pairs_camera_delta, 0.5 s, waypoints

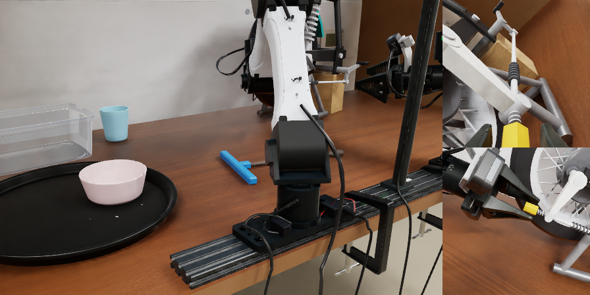R 349 -167 984, -83 -10 55, 52 -46 72, 95. L 201 -175 1113, 68 -10 73, 44 85 -28, 30. Camera 329, -1 -95 -31

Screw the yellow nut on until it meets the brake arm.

R: position x=+0 y=+0 z=+0 | L: position x=+0 y=+3 z=-1 rotation rx=-48.1 ry=+7.8 rz=-50.6 grip=-2
